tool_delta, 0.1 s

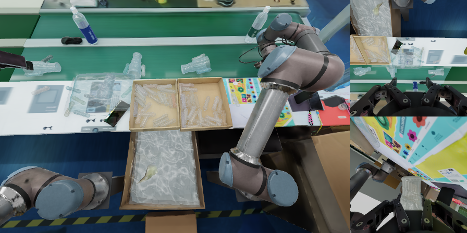R 592 638 444, 21 18 -96, 82 50 28, 57. L -454 332 277, -2 88 48, -100 0 -5, 88. Camera 755, 2 93 36, 100 -2 0

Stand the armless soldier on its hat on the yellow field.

R505518497496495534460
